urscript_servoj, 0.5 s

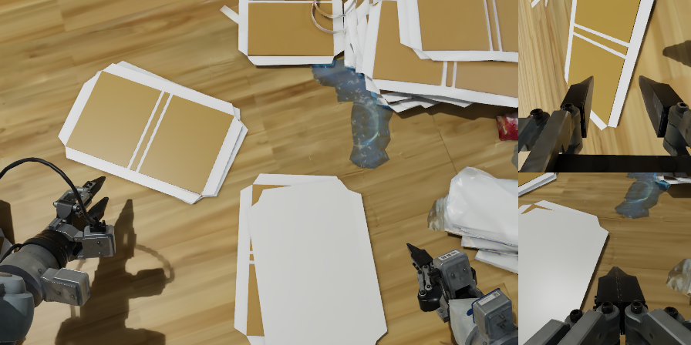R joints -96 61 18 91 21 3 -2, 336 -257 92, 79 20 -58, 25 -97 0, 0. L joints 0 -54 112 -68 -19 -2 -35, 523 198 80, 67 -43 -60, -61 13 -78, 39. Camera 123 22 1209, 32 -6 -95, -19 -98 0
servoj([-1.6709, 1.0571, 0.3162, 1.5862, 0.3712, 0.0522, -0.0289]) # right
rq_move(255) # right
servoj([0.0055, -0.9351, 1.9470, -1.1784, -0.3378, -0.0361, -0.6025]) # left
rq_move(157) # left

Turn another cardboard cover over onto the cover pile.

servoj([-1.5881, 1.1532, 0.2305, 1.4681, 0.2947, 0.0872, 0.0133]) # right
servoj([-0.0732, -0.8630, 1.9110, -1.3406, -0.4904, -0.0584, -0.4395]) # left
rq_move(154) # left
